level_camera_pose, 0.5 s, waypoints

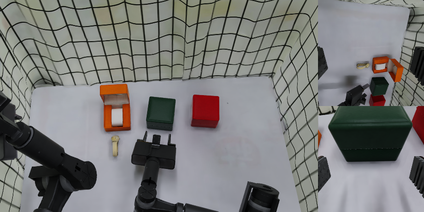R -5 1162 445, 11 53 84, 99 2 -14, 80. L -390 858 339, -4 95 31, -10 -31 95, 80. Camera 1232, 0 90 44, 100 0 0
R499790361511553584599502486080 L403714335496595531490469595080

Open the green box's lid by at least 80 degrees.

R497791360510553584599501488080
